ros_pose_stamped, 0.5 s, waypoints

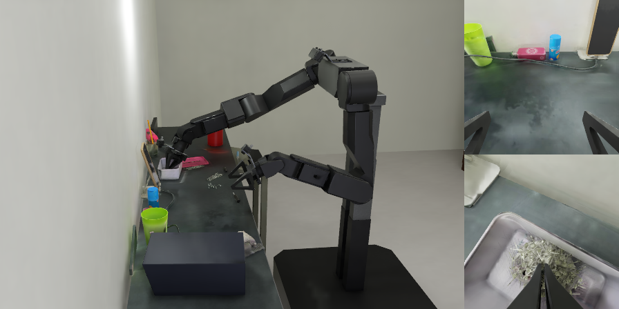R 683 -153 30, 47 24 -85, 44 -90 -1, 3. L 438 234 128, 92 2 -39, 1 -100 -2, 99. Camera 586 1792 799, -9 -94 -34, -100 9 0
right_pose: {position: {x: 0.6825, y: -0.1530, z: 0.0300}, orientation: {x: -0.937, y: -0.215, z: -0.268, w: 0.066}}
right_gripper: {position: 0.0033}
left_pose: {position: {x: 0.4378, y: 0.2342, z: 0.1283}, orientation: {x: -0.834, y: 0.001, z: -0.552, w: 0.010}}
left_gripper: {position: 0.0992}

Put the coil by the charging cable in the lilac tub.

right_pose: {position: {x: 0.6879, y: -0.1439, z: 0.0404}, orientation: {x: -0.933, y: -0.222, z: -0.276, w: 0.067}}
right_gripper: {position: 0.0000}
left_pose: {position: {x: 0.4367, y: 0.2362, z: 0.1263}, orientation: {x: -0.834, y: 0.001, z: -0.552, w: 0.010}}
